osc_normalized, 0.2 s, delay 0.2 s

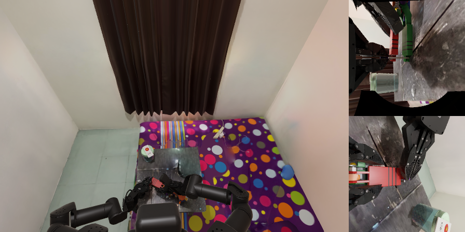R 409 34 51, 32 62 -71, 89 -45 0, 48. L 435 99 79, 79 -39 -48, 42 91 -6, 6. Camera -40 -46 1335, 65 -2 -76, 0 -100 2

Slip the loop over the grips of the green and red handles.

[0.002, 0.000, 0.001, 0.031, -0.023, -0.003, 0.92, -0.001, -0.002, -0.002, 0.000, 0.000, 0.000, 1.00]
